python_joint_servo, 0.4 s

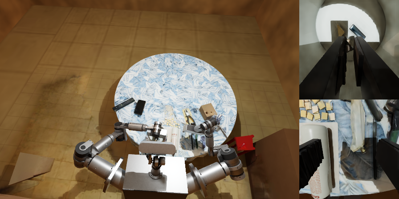R joints 141 -81 -79 -120 22 136 37, 318 -261 114, 22 11 -97, -12 -98 -14, 71. L joints 5 103 -28 -74 -56 103 -90, 268 -5 67, -1 0 -100, -14 -99 0, 9. Camera -123 20 1351, 51 3 -86, 6 -100 -1
right.servo_j([2.462, -1.415, -1.382, -2.088, 0.389, 2.366, 0.652])
right.gripper.move(0.071)
left.servo_j([0.082, 1.790, -0.480, -1.299, -0.983, 1.792, -1.578])
left.gripper.move(0.009)

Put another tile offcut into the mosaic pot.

right.servo_j([2.476, -1.417, -1.385, -2.077, 0.388, 2.374, 0.650])
right.gripper.move(0.070)
left.servo_j([0.078, 1.790, -0.484, -1.295, -0.993, 1.792, -1.573])
left.gripper.move(0.024)
